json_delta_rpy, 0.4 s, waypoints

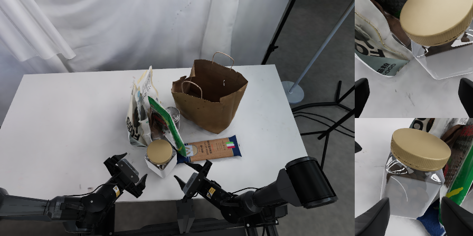R 131 -26 133, 67 64 -36, 74 -61 28, 54. L 154 149 147, 71 -35 -61, -66 -63 -40, 100. Camera -100 -9 905, 51 -1 -86, -6 -100 -2

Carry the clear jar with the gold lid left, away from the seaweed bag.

{"right": {"position": {"x": 11.6, "y": 0.8, "z": -19.2}, "rotation": {"roll": 10.7, "pitch": 18.7, "yaw": 1.2}, "grip": 0.53}, "left": {"position": {"x": 7.4, "y": -12.7, "z": -29.8}, "rotation": {"roll": 7.0, "pitch": 12.7, "yaw": -15.2}}}
